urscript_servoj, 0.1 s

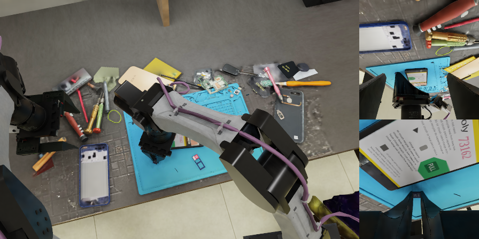R joints 44 125 92 -58 0 71, 261 68 15, -1 -1 -100, -46 -89 1, 10. L joints 15 105 83 -68 9 -70, 329 256 104, 3 -16 -99, 100 -8 5, 86. Camera 50 38 809, 36 -5 -93, -13 -99 0
servoj([0.7638, 2.1816, 1.6038, -1.0081, -0.0066, 1.2428]) # right
rq_move(225) # right
servoj([0.2647, 1.8391, 1.4410, -1.1826, 0.1652, -1.2251]) # left
rq_move(4) # left

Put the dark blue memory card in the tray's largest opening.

servoj([0.7626, 2.0728, 1.5980, -1.0004, -0.0153, 1.2420]) # right
rq_move(234) # right
rq_move(0) # left
